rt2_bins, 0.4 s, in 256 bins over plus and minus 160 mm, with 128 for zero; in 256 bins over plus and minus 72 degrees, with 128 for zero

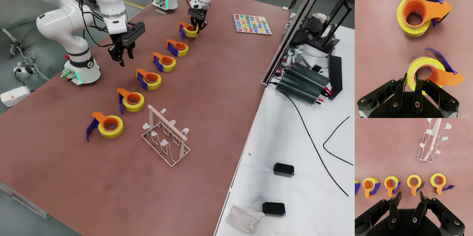R 349 -560 296, 10 3 -99, -5 -100 -3, 61. L 394 211 76, -8 -5 -100, -99 12 7, 28. Camera 851 -1134 873, -22 55 -80, 89 45 6

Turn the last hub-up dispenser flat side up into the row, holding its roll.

0 128 128 128 128 128 128 80 128 132 115 128 131 136 254
